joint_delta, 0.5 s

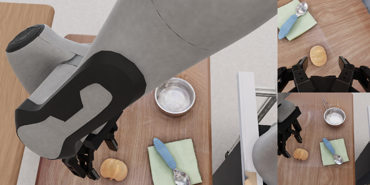R joints 26 13 -26 -138 29 126 135, 406 47 71, -31 30 -90, 42 89 15, 66. Camera 317 245 792, 3 -45 -89, -100 -7 0

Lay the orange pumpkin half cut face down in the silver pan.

R572426504406287661535500
